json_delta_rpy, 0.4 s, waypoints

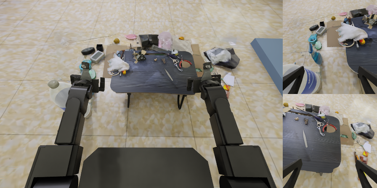R 606 -270 169, 85 -8 -53, 1 -98 17, 99. L 605 275 167, 84 10 -53, 0 -99 -17, 99. Base. Camera 217 24 679, 50 0 -86, 0 -100 0

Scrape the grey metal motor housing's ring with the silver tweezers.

{"right": {"position": {"x": 0.0, "y": 0.0, "z": -0.2}}, "base": {"forward": 20.6, "left": 0.0, "turn_left": 0.0}}
